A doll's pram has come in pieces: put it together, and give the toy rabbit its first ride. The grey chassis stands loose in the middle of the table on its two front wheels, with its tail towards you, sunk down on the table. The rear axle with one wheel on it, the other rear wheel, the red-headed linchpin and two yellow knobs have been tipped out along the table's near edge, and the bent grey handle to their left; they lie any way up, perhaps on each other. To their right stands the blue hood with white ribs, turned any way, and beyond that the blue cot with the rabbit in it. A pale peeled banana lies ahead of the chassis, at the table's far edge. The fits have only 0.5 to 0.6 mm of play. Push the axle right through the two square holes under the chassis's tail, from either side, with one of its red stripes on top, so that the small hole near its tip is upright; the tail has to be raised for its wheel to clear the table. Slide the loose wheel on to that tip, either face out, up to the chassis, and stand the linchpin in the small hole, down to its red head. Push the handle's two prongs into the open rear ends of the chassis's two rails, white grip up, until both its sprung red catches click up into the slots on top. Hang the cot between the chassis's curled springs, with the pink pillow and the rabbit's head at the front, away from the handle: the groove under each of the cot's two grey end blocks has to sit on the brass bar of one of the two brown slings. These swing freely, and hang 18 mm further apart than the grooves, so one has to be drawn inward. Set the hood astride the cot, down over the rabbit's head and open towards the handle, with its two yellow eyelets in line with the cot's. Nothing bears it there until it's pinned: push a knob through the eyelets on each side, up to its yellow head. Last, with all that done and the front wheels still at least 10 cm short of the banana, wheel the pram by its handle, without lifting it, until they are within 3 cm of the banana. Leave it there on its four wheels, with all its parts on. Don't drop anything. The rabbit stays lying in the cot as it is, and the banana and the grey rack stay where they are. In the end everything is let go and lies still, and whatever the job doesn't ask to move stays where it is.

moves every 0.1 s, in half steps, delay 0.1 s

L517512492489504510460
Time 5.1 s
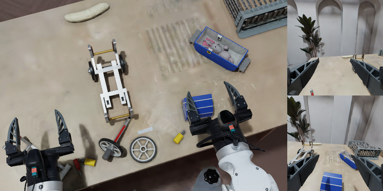C569 R542704334475519595596492527089e579696196 L439700315479505598598501521088e474699175

L533524484477510517460
L539526479474512520463
L537524477473512522482
L539526477473512522493
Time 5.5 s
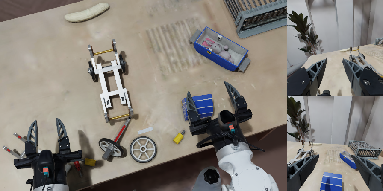C569 R542704334475519595596492527089e579696196 L445705312484518597598515514041e471698172

L539526479474510520500
L539526479474510520500
L538524481476512520500
L536524481476512520500
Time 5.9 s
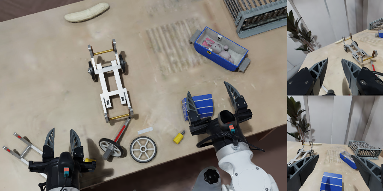C569 R542704334475519595596492527089e579696196 L454711308487535593595531502037e466697170

L536522481473512522500
L536520483473512522500
L535518485476512520500
L535518485478512521500
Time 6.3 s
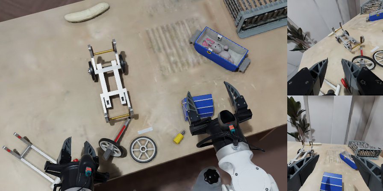C569 R542704334475519595596492527089e579696196 L462718303488552584589543486037e459696171

L533516486477512523500
L533518486475512522500
L532514490478512521500e576520518
L539520486477508515500
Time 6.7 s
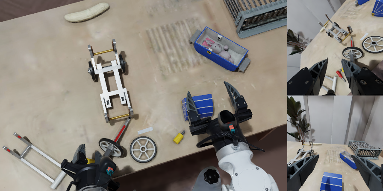C569 R542704334475519595596492527089e579696196 L469723299486565575578554469037e457698177

L539520486478506511500
L529514491485504508500e548508515
L517506498493502504500e542504505
L518506496493504502500
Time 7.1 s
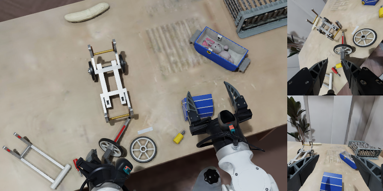C569 R542704334475519595596492527089e579696196 L475726296482573566572556458037e468700179

L514508493491502504500
L511508497492502506500e528502505
L509506498494504507500e541500501
L517510492493502502500
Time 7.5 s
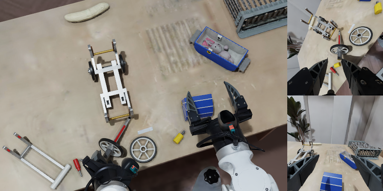C569 R542704334475519595596492527089e579696196 L477728295481576563568556453037e472700181

L514508493493502504500
L511506497493502504500e528498503
L504500501e529498500
L506502500
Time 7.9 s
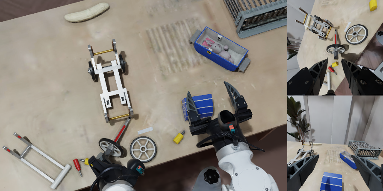C569 R542704334475519595596492527089e579696196 L479729294479578559565556449037e477700181

hold
hold
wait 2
L498516508506504510500
L494532515511508520500
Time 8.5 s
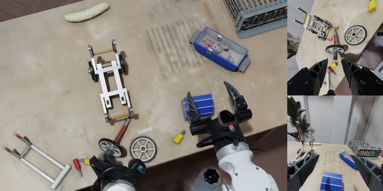C569 R542704334475519595596492527089e579696196 L479729295479577560565557450037e479700181

L494542513503506511500
L491540516
L490524522e527500509
L495516519e529498508
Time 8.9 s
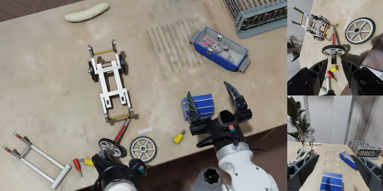C569 R542704334475519595596492527089e579696196 L477737298475573563559563450037e478700181

L502508507500500500463
L501502502500500500463
L499500502502500501478
L501500502500500500486
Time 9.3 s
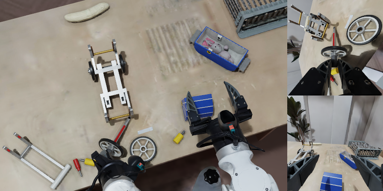C569 R542704334475519595596492527089e579696196 L477738300475573563559563450015e481700181

L502500501500500500486
L500500500500500500486
Re500500500 Le487502503
L505482483
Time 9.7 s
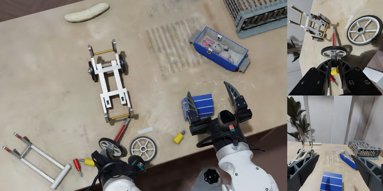C569 R542704334475519595596492527089e579696196 L477738300475573563559563450015e481700181

L508464469
Re500500500 L506474479e479498486
L504472485
L502454484
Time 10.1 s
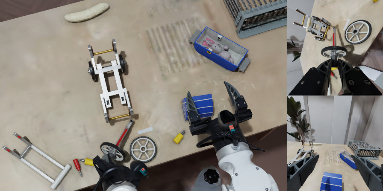C569 R542704334475519595596492527089e579696196 L479733296475574563559563449015e478700179

L502464492
L499488498
hold
hold
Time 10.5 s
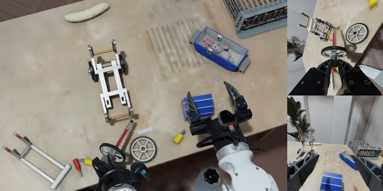C569 R542704334475519595596492527089e579697197 L479728294475573563559563450015e477700179

hold
R493494502501500502500e501502504
R473476509504496507500e506506518
R445452518509492513500e512510539
R421432524514490518500e518514557
R399418523514486524500e520514574
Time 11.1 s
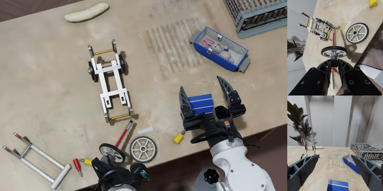C569 R535697336471513595596498529089e581698202 L479728294475573563559563450015e477700179

R386414517514482526500e524512589
R380416509510480523500e529506601
R378430498505480520500e530498612
R385446490500480515500e533488616
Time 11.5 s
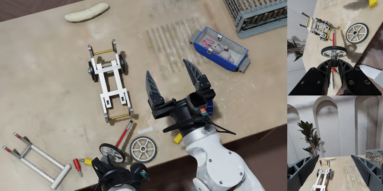C569 R513682339459501591591514540089e586699219 L479728294475573563559563450015e477700179

R398474485494480507500e535476617
R417500484490484497500e535464615
R443530489487490488500e536454611
R472552495484496481500e537444601
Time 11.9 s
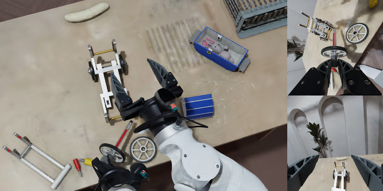C569 R494680336450506586585521548089e593694242 L479728294475573563559563450015e477700179

R503568503482504474500e536438590
R532576511483508471500e535436578
R557574519485512469500e535434563
R578570525485518469500e532438552
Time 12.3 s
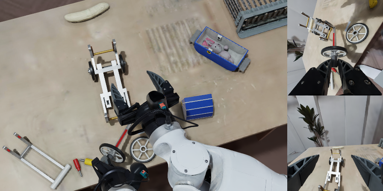C569 R497696336456528585590513542089e600682259 L479728294475573563559563450015e477700179

R584558525487518472500e526444540
R579542521492516475500e523454529
R564528517495514480500e516466519
R539516510497508489500e510480511
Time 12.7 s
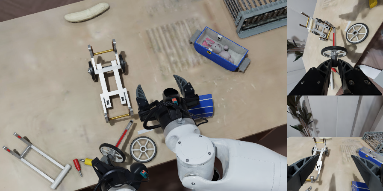C569 R513708340474543587596499530089e606672267 L479728294475573563559563450015e477700179

R515504506e505490505
R506502502
hold
hold
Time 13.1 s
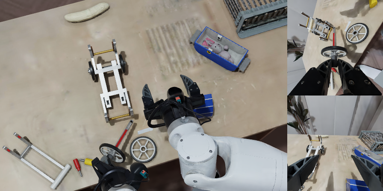C569 R516709341477544587596496528089e607670268 L479728294475573563559563450015e476700179

hold
L488474499499508496490
L474446495500518492490
L461432498504520493490e489498493
L456440503502522492490e486502505
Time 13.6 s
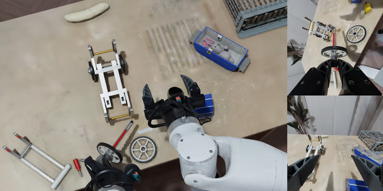C569 R516709341477544587596496527089e607670268 L476721293484574565557561444015e472700179

L459450506498524485490
L462458511500518492490
L454470525504520493490
L448480534501528488490
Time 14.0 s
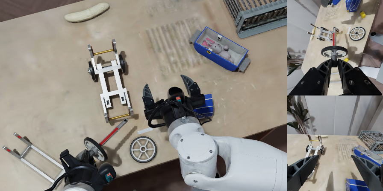C569 R517709341477544587596496527089e606670268 L468713295502576566552555435015e467700182

L454486525500516494490e435496532
R475516508492502500460 L459494530501514496490e430490529
R451532514486502498460 L448506538500522494490
R444526514488500499462 L442504538500518494490
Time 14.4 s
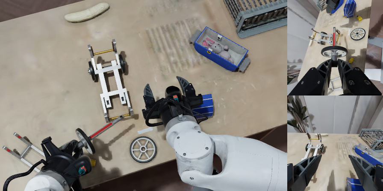C569 R514712342479548585596496527066e603671269 L461712300518575564545551427015e455699188

R450526516488500499480 L450508540500516494490e431480533
R448530517486500498492 L450516547500520492490e420472535
R446530515487500501500 L436522545499520496490
R444528514487502501500 L440524548500516494490
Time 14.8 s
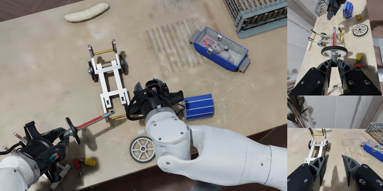C569 R504719345480557580596497527037e592675273 L452715308533573560537548420015e443696196

R444532514486502498500 L447528550500514494490e449470544
R444528516486500498500 L452528549502512494490e446464546
R446530517486500498500 L444532545501512496490
R446530517486500498500 L452536549499510496490
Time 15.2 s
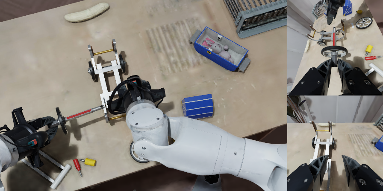C569 R493727348481565573597499526037e579676276 L443722317544571555529546416015e434691206

R446528515485500500500 L461534552500510494490
R466514510492502500500 L478512536501506496490e479474540
R486502505 L484510529501504496490e481474532
R496500501 L474520526501506498490
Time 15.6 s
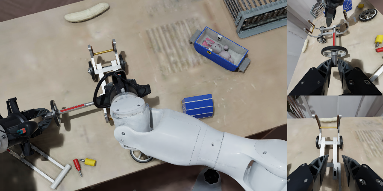C569 R485731350482571568597500525037e569676277 L438729325550570551525545414015e431686216

L476522527
L487512525503504497490
L493510519
L498510514
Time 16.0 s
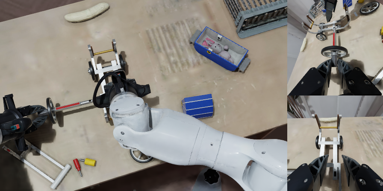C569 R485731350482571568597500525037e569676277 L433734329553569550523545414015e430682223

L506510510
L507514506e496492507
L507514504e496492507
L499510502
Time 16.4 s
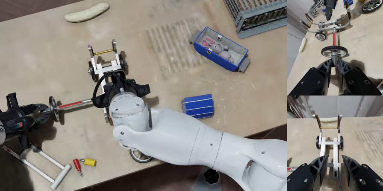C569 R485731350482571568597500525037e568676277 L435737330553568550523545414015e430681225

L499510502
L501506502
L503502503
hold
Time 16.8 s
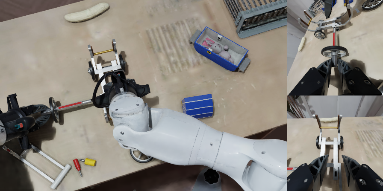C569 R485731350482571568597500525037e568676277 L434738331553569550523545414015e430681225

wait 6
R498512514
R494526529
R496530532
R495528526
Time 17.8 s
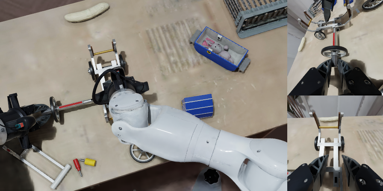C569 R484734354482571568597501526037e566675278 L435738331553568550523545414015e431681226

R498516516
R499512512
R496512514
R500510508
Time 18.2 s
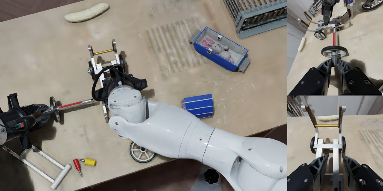C569 R483738357482571568597500525037e563675278 L435738331553568550523545414015e431681226

R501504504502500501464
R499500502502500501464
R502502499500500500479
R502502499500500500488
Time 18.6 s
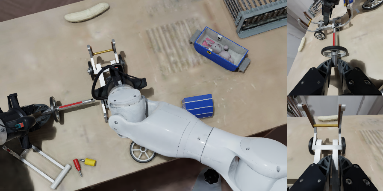C569 R483739358482571568597501525014e562675278 L435738331553568550523545414015e431681226

R502502499500500500488
R502502501500500500488
R502498501492500498490
R502494501485500496490
R501492502483500495490
R499490504485500496490
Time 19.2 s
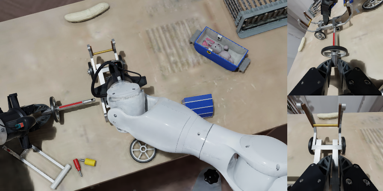C569 R483738358483576563597500526014e560673279 L435738331553568550523545414015e431681226

R499490504485502496490
R501492504483502495490
R500492506483500495490
R500492506485500496490
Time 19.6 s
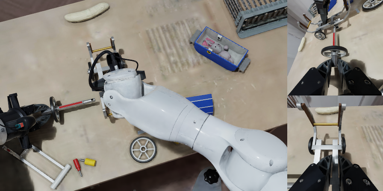C569 R483737358485583553597500526014e556669281 L435738331553568550523545414015e431681226

R501490504485502496490
R499492504483502495490
R499494504490500497490
R501496504
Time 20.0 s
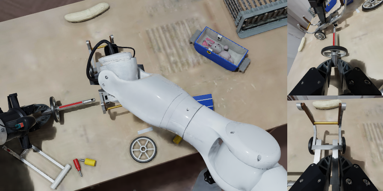C569 R483736358488589544597500526014e550665282 L435738331553568550523545414015e431681226

hold
hold
hold
L506500500
L514502502
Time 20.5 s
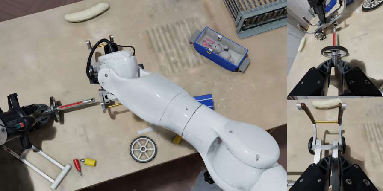C569 R483736358488590543597500526014e549664282 L435738331553568550523545414015e431681225

L518504501
L521504499502500501490
L513504499
L509506498
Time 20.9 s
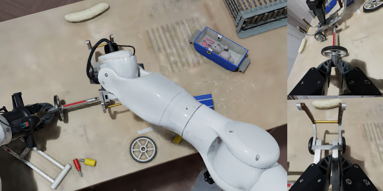C569 R483736359488590543597500526014e549664282 L438738332553568551523546414015e431682225

L506502500
L510502501
L510502501
L510502501
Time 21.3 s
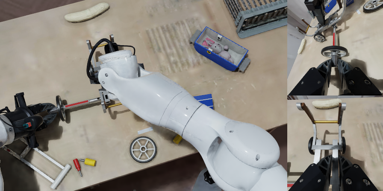C569 R483736359488590543597500526014e550664282 L439738332553568551523546414015e432683224

L508502500
L510502501
L510502501
L506500502
